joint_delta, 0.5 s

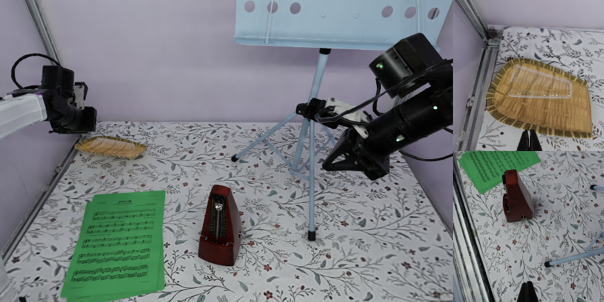R joints 37 81 98 -75 -20 -26, 220 -165 312, 22 56 -80, 93 -37 -1, 0. L joints 2 112 94 -29 -4 -1, 533 425 166, 68 9 -73, 9 -100 -4, 0. Camera -165 8 671, 76 2 -65, 2 -100 -1

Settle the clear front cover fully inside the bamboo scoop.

L498525504480534503500
